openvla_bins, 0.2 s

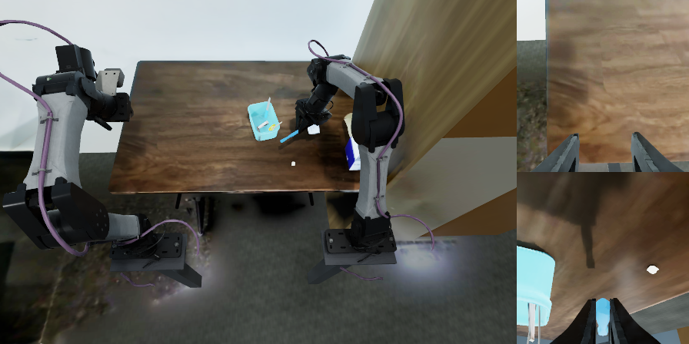R 140 -145 957, -37 60 70, 57 75 -34, 9. L -365 -160 765, 0 -4 100, 100 -2 -1, 34. Camera 867, 1 -46 -89

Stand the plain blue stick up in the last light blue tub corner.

115 108 114 164 101 100 12 128 128 128 128 128 128 96
